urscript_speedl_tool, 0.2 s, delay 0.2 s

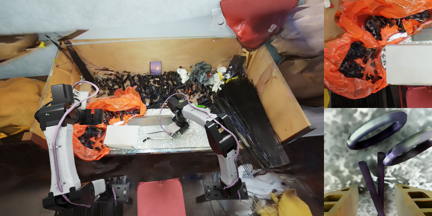R 105 959 424, 0 100 -1, -64 1 77, 33. L -315 662 351, -2 89 46, 100 2 1, 94. Camera 972, 0 86 51, 100 0 0

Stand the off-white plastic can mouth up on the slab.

speedl(in_tool([-0.003, 0.002, 0.001, 0.00, 0.00, 0.00]), a=5) # right
rq_move(164) # right
speedl(in_tool([0.000, 0.000, 0.000, 0.00, 0.00, 0.00]), a=5) # left
rq_move(0) # left
